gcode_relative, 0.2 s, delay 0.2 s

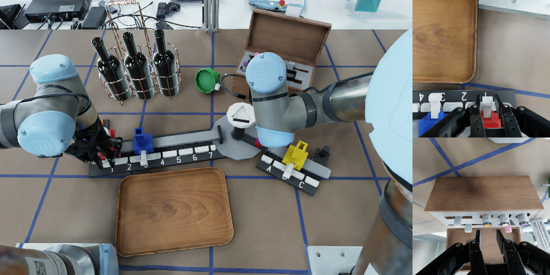R 598 -185 159, 73 -27 -63, 35 94 -1, 32. L 325 296 60, -15 -2 -99, -17 99 0, 29. Camera 4 6 702, 54 1 -84, 1 -100 -1

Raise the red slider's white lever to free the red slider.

T1 G91 G1 X0.0 Y0.0 Z0.0 A0.0 B0.0 C0.0 S31.7
T2 G91 G1 X-0.6 Y-0.5 Z-1.3 A1.6 B-8.0 C0.0 S28.1
